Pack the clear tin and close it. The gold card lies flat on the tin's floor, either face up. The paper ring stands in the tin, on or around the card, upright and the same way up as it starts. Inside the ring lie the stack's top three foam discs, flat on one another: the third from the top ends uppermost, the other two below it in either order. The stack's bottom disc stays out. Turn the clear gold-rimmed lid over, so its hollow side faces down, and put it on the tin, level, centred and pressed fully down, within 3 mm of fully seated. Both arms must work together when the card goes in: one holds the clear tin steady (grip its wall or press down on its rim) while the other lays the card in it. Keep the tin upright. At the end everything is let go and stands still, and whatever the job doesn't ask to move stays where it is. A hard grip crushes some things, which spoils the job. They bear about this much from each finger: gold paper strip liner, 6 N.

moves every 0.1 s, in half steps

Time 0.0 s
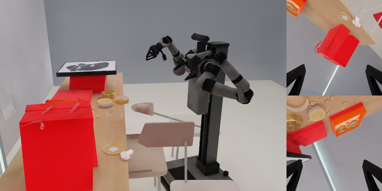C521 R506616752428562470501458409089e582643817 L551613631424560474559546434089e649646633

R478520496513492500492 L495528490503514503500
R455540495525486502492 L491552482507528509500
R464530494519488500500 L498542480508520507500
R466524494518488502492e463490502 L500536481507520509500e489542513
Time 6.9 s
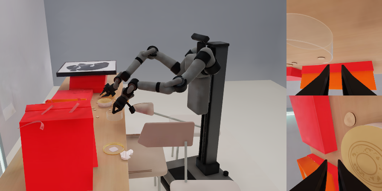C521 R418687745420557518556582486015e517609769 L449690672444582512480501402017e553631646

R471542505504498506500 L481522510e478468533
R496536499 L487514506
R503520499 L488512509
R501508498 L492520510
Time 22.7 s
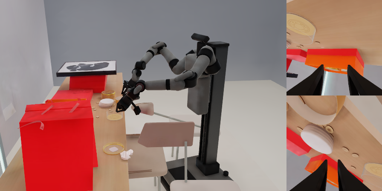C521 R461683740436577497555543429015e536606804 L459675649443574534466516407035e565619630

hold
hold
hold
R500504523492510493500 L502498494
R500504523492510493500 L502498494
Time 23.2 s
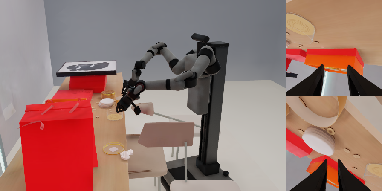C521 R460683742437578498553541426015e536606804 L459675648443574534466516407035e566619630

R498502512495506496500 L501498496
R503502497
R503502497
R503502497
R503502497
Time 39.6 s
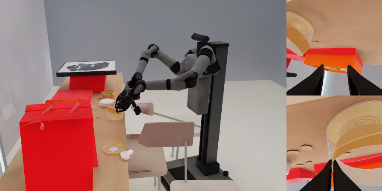C521 R450692700442581491496486401003e519605771 L460674647442574534466516407035e566619629

R494480500516504484500
R494482504518504485500
R499486502516504484500
R500486500517504483500
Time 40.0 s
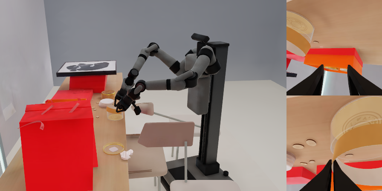C521 R450689701452587502493498400003e518601765 L460674647442574534466516407035e566619629

R497490501510502491500e498504489
R497494501e499506502
hold
R500504506
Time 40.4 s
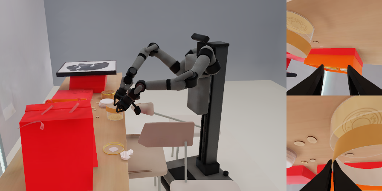C521 R449688700453588504492500400003e518601763 L460674647442574534466516407035e566619629

R501502504
R500500506
hold
hold
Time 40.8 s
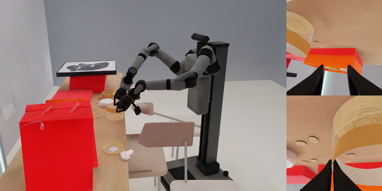C521 R449688701453588505492501400003e518602764 L460674647442574534466516407035e566619629

hold
hold
R506504496499502497500
R511508493498502495500
R511508493496502494500
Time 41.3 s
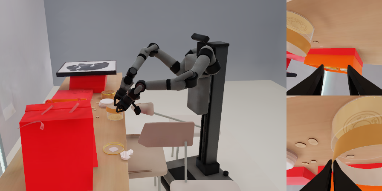C521 R450689701454589504492501400003e518602764 L460674647442574534466516407035e566619629

R511508498498504493500
R510508501500504494500
R511506504502504494500
R511504506502504494500
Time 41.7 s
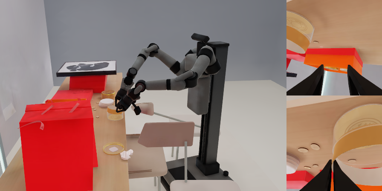C521 R452690701458590506490502401003e518603764 L460674647442574534466516407035e566619629

R508502503505502493500e498508499
R504502499505502491500e498510495
R501502498502502494500
hold
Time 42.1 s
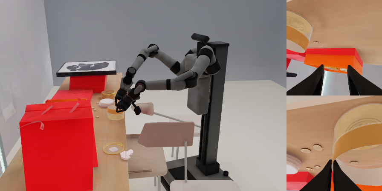C521 R452690702461592509489505401003e518604764 L460674647442574534466516407035e566619629

R504504499
R504504499
R504502499
hold
hold
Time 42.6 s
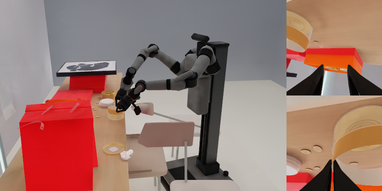C521 R453690702461592509489505401003e518604764 L460674647442574534466516407035e566619629

hold
R501500503497500508500
R503500503494500517500
R501502503496500511500
R496496499499500502500
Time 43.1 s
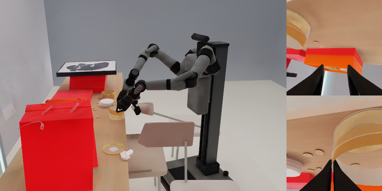C521 R454692703457590509488504401003e518604765 L460674647442574534466516407035e566619629

R493498495501498498500
R497504497503498497500
R499510497504500495500
R501516498
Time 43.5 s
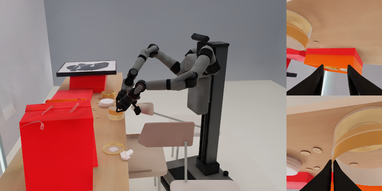C521 R453692701458590509489505401003e518604764 L460674647442574534466516407035e566619629

R500512500
R501508503
hold
hold
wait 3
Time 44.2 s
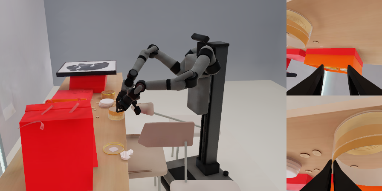C521 R454693701459591510489506401003e517605763 L460674647442574534466516407035e566619629

hold
hold
hold
R500498500502500494500
R500498500506500489500
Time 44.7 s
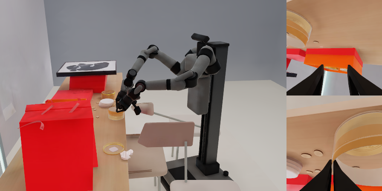C521 R453693703461592512489508401003e517606763 L460674647442574534466516407035e566619629

R501498498507500487500
R505500491504498489500
R501504496505500493500
R503506497
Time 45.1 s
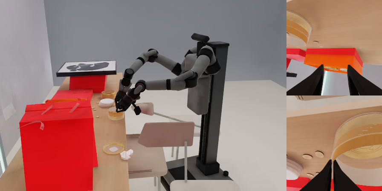C521 R453693702468594514489511401003e517613764 L460674647442574534466516407035e566619629

R503502497503498499507
R499496496502498501507
R498494495502500501505
R499496496
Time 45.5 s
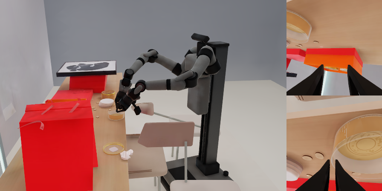C521 R454694702468594515489512401008e517614764 L460674647442574534466516407035e566619629

hold
hold
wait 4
R501478503
R501456504
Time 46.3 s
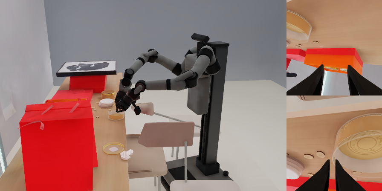C521 R454692703468593516489514402008e517612764 L460674647442574534466516407035e566619629

R493454513505486504507
R488466521513472507507e503446497
R485488531516466508500e503450492
R481492536520464509500
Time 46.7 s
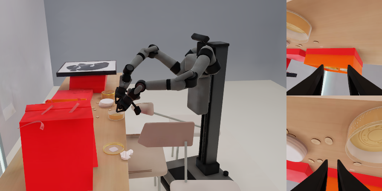C521 R451686707460590518507523403014e518605764 L460674647442574534466516407035e566619629

R484496533519464507500
R484502541519468507500
R484504539517468506500
R484502539517468506500
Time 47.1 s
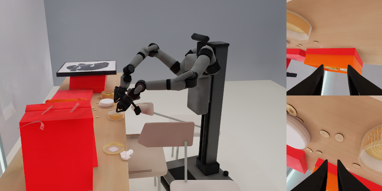C521 R448686713450585519530537412014e518602765 L460674647442574534466516407035e566619629

R482500540519468507500
R484500539519466507500
R486500540517468506500
R485502542518468504500
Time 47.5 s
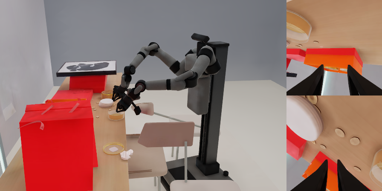C521 R444685720441579516547550428014e519601768 L460674647442574534466516407035e566619629

R485502543520468505500
R485502542520468505500
R488502540518468504500
R487500542518468504500
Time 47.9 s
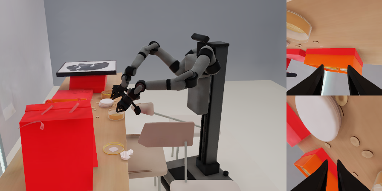C521 R441685727433574511560562449014e520600772 L460674647442574534466516407035e566619629

R487500542518468504500
R486500540517468506500
R485500537517468506500
R486502540517470506500
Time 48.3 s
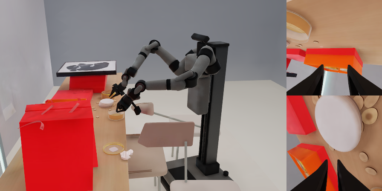C521 R437685734427568504565571474014e521598777 L460674647442574534466516407035e566619629

R489500537517472506500
R491502531514476503500
R493500525510480501500e507504522
R496500518506490500500e506508519
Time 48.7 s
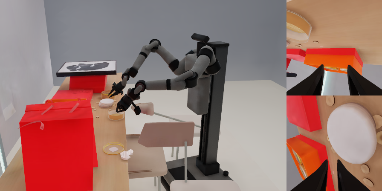C521 R435684738424565497565576492014e522597780 L460674647442574534466516407035e566619629

R500506517504494499500
R500508519506490500500
R500510523507490498500
R498506523507490498500
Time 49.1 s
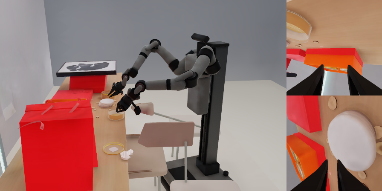C521 R434685741424564494564577500014e523597781 L460674647442574534466516407035e566619629

R496498518508488501500
R499502515506492500500
R503506510
R504504508
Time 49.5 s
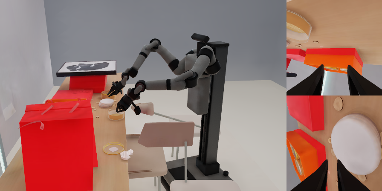C521 R433685742423563492563578506014e523597782 L460674647442574534466516407035e566619629

R506506508
R506506508
R502504507
R501502504
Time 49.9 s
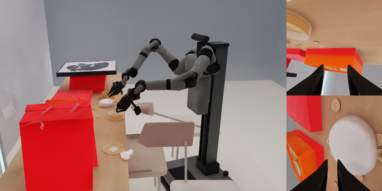C521 R434685742424564492564577506014e523597782 L460674647442574534466516407035e566619629

hold
hold
R470506500
R441512498
R434516494
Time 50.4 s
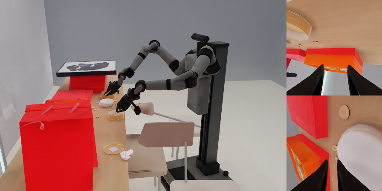C521 R425685745423564494563577505014e521600778 L460674647442574534466516407035e566619629

R445526483
R442526479
R443524482
R468532482
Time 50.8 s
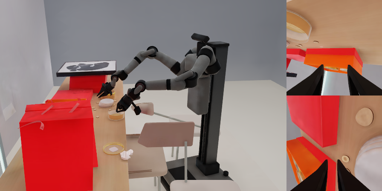C521 R412688744423563494563578506014e517609770 L460674647442574534466516407035e566619629

R489542483
R504540489
R510530491
R515512493
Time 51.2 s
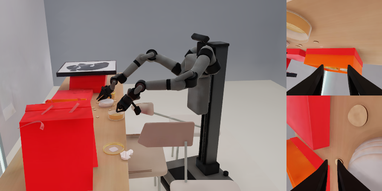C521 R413694742424565493564576507014e516614768 L460674647442574534466516407035e566619629

R521504495
R520500498
R511492500
R508492494
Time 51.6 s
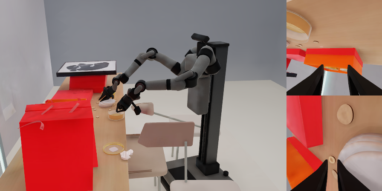C521 R417695743425566493565576506014e517611770 L460674647442574534466516407035e566619629

R509494493
R509494493
R509492493
R505492493
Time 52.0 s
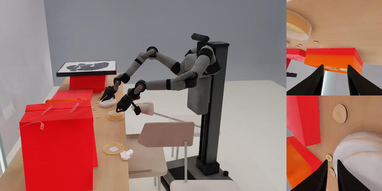C521 R419696743425566493565575506014e517610772 L460674647442574534466516407035e566619629

R503492492
R496484492
R493476491
R496462492498500506500
